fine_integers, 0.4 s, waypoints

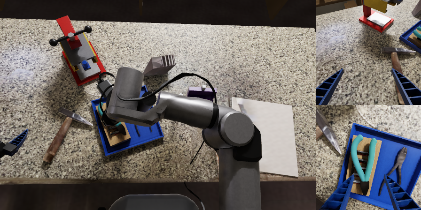R 389 84 89, 15 19 -97, 60 -80 -6, 65. L 336 426 130, 75 -29 -60, -35 -94 1, 102. Camera 156 -12 848, 34 -6 -94, -1 -100 6
38916,8441,8940,-28422,-9327,-3108,6452,33623,42603,13000,26251,-4775,13160,10220

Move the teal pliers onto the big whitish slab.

39246,10702,9296,-29205,-9522,-2755,6418,33623,42603,13000,26251,-4775,13160,10220
